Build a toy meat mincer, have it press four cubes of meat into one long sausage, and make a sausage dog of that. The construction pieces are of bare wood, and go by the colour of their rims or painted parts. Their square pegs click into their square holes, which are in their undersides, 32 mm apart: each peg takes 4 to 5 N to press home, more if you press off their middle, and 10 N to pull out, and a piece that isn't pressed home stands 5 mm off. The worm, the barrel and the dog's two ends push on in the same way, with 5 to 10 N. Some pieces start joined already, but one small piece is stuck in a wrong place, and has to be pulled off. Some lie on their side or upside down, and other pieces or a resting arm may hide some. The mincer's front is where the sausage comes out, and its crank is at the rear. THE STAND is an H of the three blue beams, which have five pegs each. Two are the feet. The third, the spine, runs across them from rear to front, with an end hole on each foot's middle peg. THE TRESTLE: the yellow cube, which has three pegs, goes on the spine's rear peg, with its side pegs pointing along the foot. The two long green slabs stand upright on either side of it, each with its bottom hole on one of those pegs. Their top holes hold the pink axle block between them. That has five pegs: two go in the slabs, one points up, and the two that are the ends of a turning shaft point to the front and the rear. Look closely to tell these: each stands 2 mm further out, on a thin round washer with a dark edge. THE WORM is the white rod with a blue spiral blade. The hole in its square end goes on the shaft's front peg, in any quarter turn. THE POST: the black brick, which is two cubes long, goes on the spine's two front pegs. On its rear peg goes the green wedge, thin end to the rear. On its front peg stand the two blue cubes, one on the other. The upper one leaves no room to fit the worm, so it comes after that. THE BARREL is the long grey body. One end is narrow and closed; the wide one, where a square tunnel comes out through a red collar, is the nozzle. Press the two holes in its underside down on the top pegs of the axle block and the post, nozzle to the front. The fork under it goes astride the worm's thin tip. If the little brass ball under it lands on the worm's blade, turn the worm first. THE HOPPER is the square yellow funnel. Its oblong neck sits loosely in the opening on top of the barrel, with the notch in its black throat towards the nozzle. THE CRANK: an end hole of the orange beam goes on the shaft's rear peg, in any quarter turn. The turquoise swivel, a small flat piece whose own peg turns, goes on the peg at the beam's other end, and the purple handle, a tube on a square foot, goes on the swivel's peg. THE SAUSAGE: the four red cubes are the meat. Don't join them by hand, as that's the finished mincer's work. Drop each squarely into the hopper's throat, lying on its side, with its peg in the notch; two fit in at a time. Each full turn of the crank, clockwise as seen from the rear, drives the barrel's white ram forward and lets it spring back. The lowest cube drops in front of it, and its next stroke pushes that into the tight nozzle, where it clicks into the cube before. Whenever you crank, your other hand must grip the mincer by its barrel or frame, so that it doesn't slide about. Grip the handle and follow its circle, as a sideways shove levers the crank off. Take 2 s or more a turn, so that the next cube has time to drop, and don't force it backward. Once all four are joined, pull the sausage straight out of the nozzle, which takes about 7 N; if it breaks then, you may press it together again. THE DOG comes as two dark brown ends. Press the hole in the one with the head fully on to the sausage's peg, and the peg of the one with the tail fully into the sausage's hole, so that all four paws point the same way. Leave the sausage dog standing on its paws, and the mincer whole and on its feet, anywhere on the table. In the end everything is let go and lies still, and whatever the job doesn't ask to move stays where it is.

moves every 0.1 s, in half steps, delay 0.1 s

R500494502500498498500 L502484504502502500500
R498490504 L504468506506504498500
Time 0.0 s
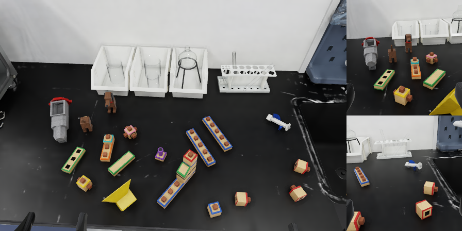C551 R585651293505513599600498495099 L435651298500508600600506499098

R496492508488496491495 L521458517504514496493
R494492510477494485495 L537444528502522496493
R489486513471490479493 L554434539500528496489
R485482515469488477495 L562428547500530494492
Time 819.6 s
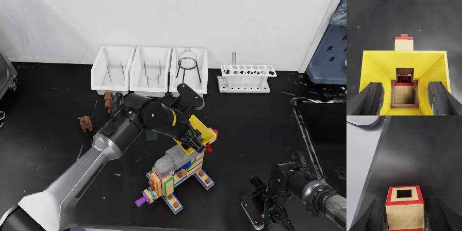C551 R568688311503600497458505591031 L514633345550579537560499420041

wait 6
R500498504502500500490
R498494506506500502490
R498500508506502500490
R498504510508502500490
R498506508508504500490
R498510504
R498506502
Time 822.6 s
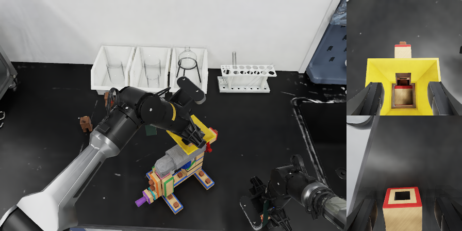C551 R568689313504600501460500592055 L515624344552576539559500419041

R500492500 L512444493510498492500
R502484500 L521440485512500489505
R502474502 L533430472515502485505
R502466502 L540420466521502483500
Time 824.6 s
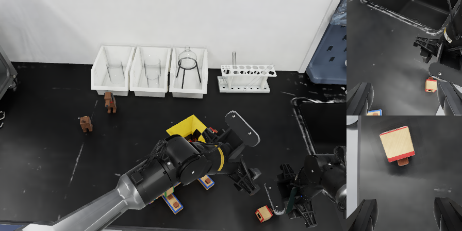C551 R584675315503600507485494599050 L544628319567565537549501413061

R544480504510522502500 L533566486498502506500
R550480504510524502500 L535570486498502506500
R558478503512528501500 L537578484498504508500
R546478504510522502500 L531566488500504506500
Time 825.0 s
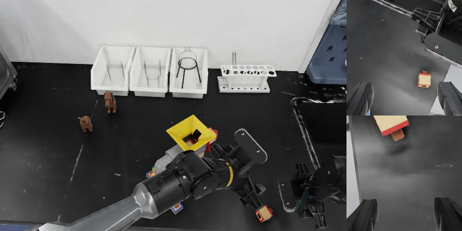C551 R591673315504599510497490599050 L549639315565568534547500412061

R546478500512522501495 L531566488500504508500
R550478498512524501495 L533570488500502508500
R556476497514528501500 L535578486498504508500
R544478500512522501500 L528566491500502508500
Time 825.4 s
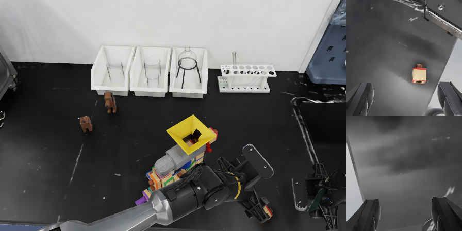C551 R599672314505599514510486598046 L553650312562572531545500411061

R544478498512522501500 L530566493500502508500
R548478494512524501500 L534568492500504506500
R552478494512526501500 L536572492500504506500
R544480496512524501500 L532560492502504506500
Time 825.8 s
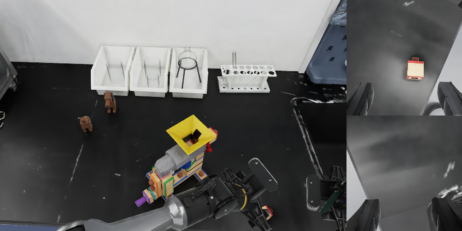C551 R607670312507598516521482596046 L557663311559576528544500410061

R538480496512520499500 L530548495
R532480498512518499500 L530536499504502502500
R528480499510516500500 L528526501
R526482501510514500500 L524518501504502500500
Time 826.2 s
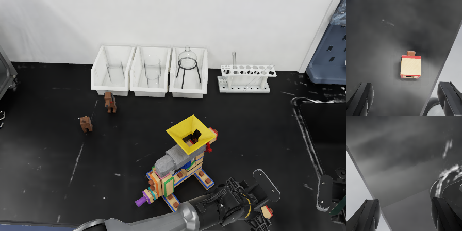C551 R612669310509598518530480593046 L560672309556578526543500410061

R522482501510512500500 L522512501
R520484503510510500500 L520506501
R516484503508510500500 L518504501
R514484505508508500500 L516500501
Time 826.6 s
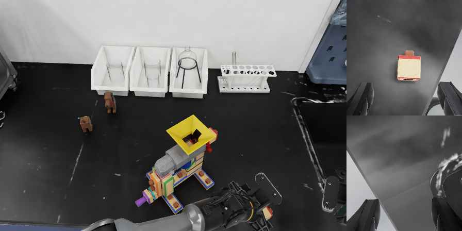C551 R615669309510598519534478591046 L561676309556579526543500410061

R516482505508510500500 L518500503
R518482503510510500500 L518500503
R518482503510510500500 L516498503504502498500
R514484505508506500500 L514492503
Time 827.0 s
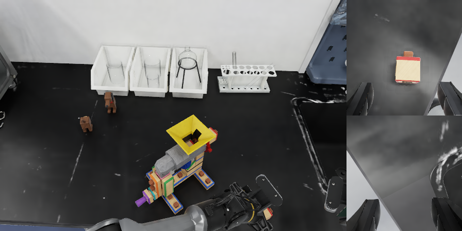C551 R617669308511597520538477590046 L562678309556579526543499410061

R508484508508504500500 L512488501506504498500
R506486510508504500500 L510488502506504498500
R504486510508504500500 L508488500
R504486510508504500500 L508488500
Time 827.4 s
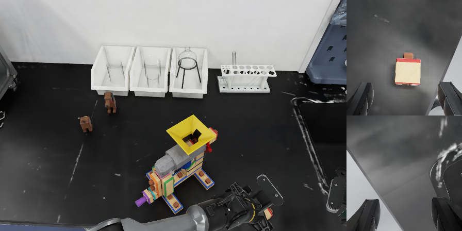C551 R617669308511597520538477589046 L563679310556579526542500409061

R506484510506504500500 L508488500
R506484510506502500500 L508488500
R505484512508502500500 L508488500
R504484510506502500500 L508488502
R506484510506504500500 L506490500
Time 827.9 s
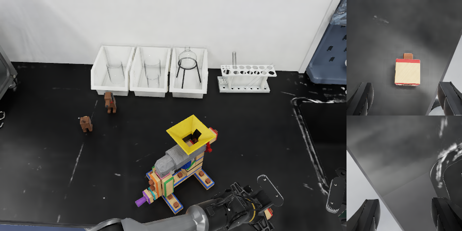C551 R617669308511597520538477589046 L563678310556578526542500409061

R507484512508504500500 L504494500
R504484510506504500500 L502496502
R504484510506502500500 L502496502
R506484510506502500500 L502496502
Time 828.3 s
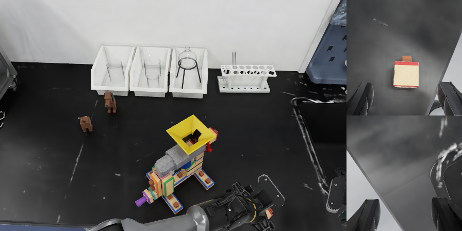C551 R617669308511597520539477589046 L564678309557578526542500409061

R505484512506502500500 L502496502
R504484510506502500500
R506484510508502500500
R506484510506502500500
R506484510506504500500 L502502502502500502500
R505484512506502500500 L502508502
R505484512506502500500 L506518502498502504500
R504484510506502500500 L510526504
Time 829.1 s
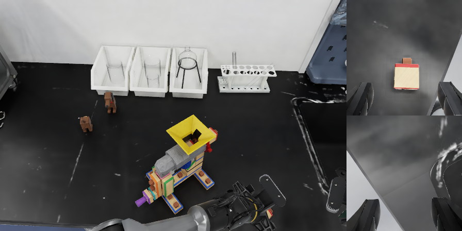C551 R617669308511597520539477589046 L565678310557578527541502409061

R504484510506502500500 L514528503498502504500
R505484512506502500500 L512526501
R505484512506502500500 L510522502496502502500
R504484510506502500500 L508516500
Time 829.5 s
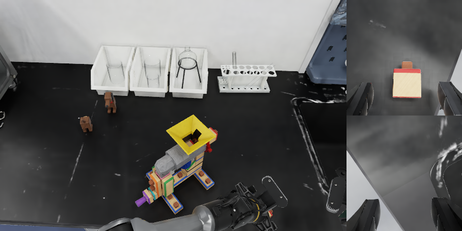C551 R617669308511597520539477589046 L567682311556579526540502408061

R504484510506502500500 L508512500498504502500
R505484512506502500500 L508512500
R505484512506502500500 L508512500
R505484512506502500500 L506510498
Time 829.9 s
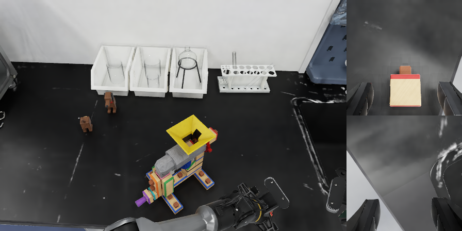C551 R617669308511597520539477589046 L569685311556579525538503407061

R504484510506502500500 L504506498
R504484510506502500500
R504486510506502500500
R504488508506502500500 L498500496
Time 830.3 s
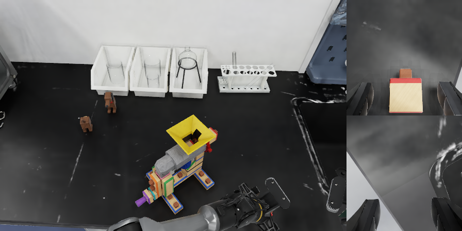C551 R617668308511597521539477589046 L570686312556579525538503407061

R504486508506502500500 L498500496
R504486508506502500500 L498500496
R504488508506502500500
R504488508506502500500
R504486508506502500500
R506488508
R506488508
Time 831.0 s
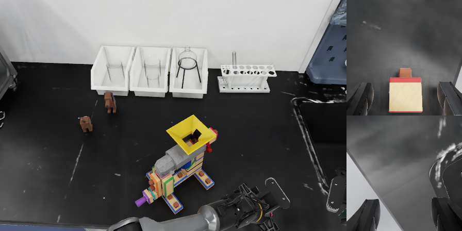C551 R617668308511597521539477589046 L570686311556579525538502407061

R504488508
R504488508
R504486508
R504486508 L500498500500500500460
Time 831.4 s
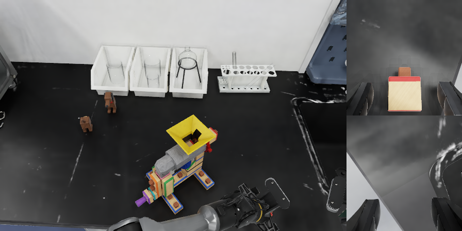C551 R617668308511597521539477589046 L569686311556579524538502407061

R504488508 L500498500500500500460
R504488508 L500498500500500498460
R504486508 L500498500500500498470
R504488508 L500498502500502500470
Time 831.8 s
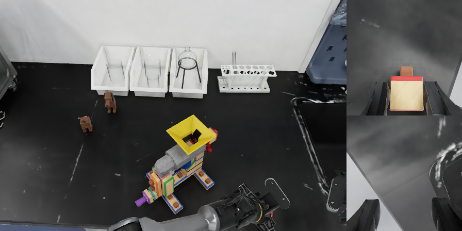C551 R617668308511597521539477589046 L569686311556580524538501408031

R504488508 L500498502500502500470
R504486508
R504488508
R504488508
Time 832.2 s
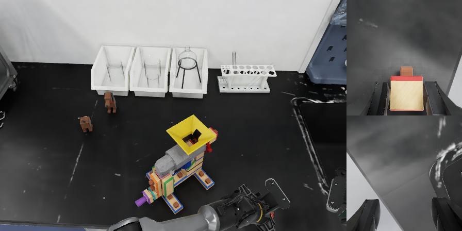C551 R617668308511597521539477589046 L570686311556580523538501407031

R504486508
R504486508
R504488508
R504488508
R504488508
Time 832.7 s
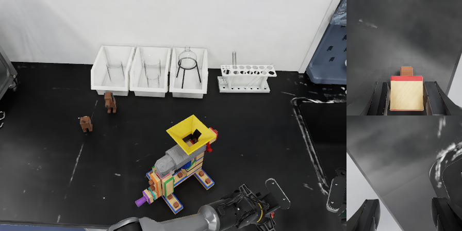C551 R617668308511597521539477589046 L570686311556580523537501407031

R504488508
R504488508
R504488508
R504490508
R504494504
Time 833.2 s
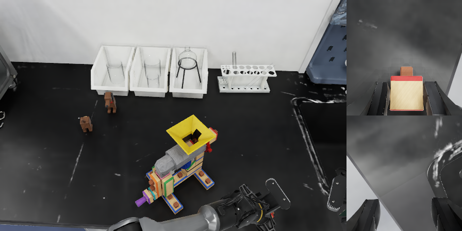C551 R617667309511597522540475588046 L570686311556580523537501407031

R502496504
R502496502
R502496502
R502496504
R502498502
R500498502
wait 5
R500498502 L500496500
R500496502 L500492500
R500496502 L500468506500498498490
R500494502 L500448510500498496490
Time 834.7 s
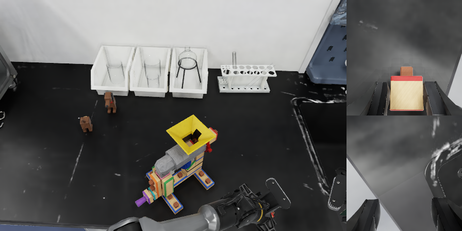C551 R618667309512597523540474588046 L570685311556580523537501407031

R500496502502500500500 L503426522502496490490
R498496502 L503410530505494486490
R498496500 L504404534507494484490
R496496504502502500500 L502404536507494482490
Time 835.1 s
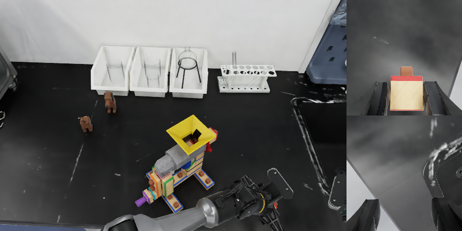C551 R618666309512596524540473588046 L571674316560576526539501408031

R494496506502502502500 L500406538507494482490
R494494508504504502500 L498406540507492482490
R494494508 L497424530507494484490
R487490519508506504500 L495424530507494484490
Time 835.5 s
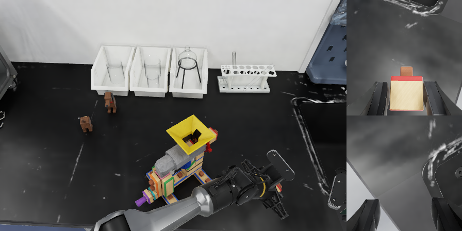C551 R617666310512596525541473587046 L571662322565570531543500410031

R479484529512510505500 L494418532509494484490
R474480537514514505500 L492406538511494481490
R477484531512512505500 L494418532509494484490
R472480535514514507500 L486418533507494486490
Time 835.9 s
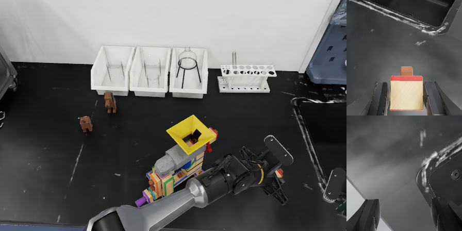C551 R613664314511595529546469583046 L570651328568564536546501411031

R464476542518516509500 L480418535507494486490
R456470550521520511500 L474412539509494486490
R466474542519516511500 L479422531507494488490
R464474540519516513500 L473424529508494490490
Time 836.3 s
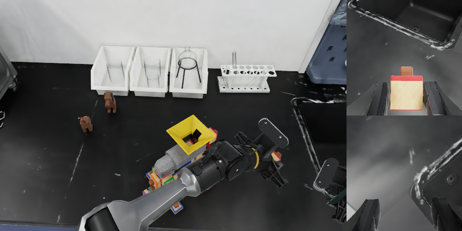C551 R607661320509593536554465577046 L566641335570559540549501413031

R460472542519516513500 L465424530506494492490
R452468546521518515500 L458420536506494492490
R462472540519516513500 L465430530506496492490
R460470538517516515494 L459432528508496494490
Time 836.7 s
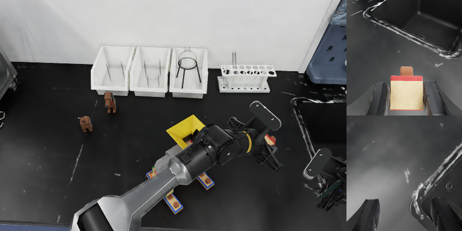C551 R601658325506591542562464570046 L560632341570557543553501415031

R456468538519516517494 L455430526506496494490
R448464543521518519500 L447426529506496494490
R458468536519514515500 L457434522506496494490
R456466534519514517500 L451440518506496496490
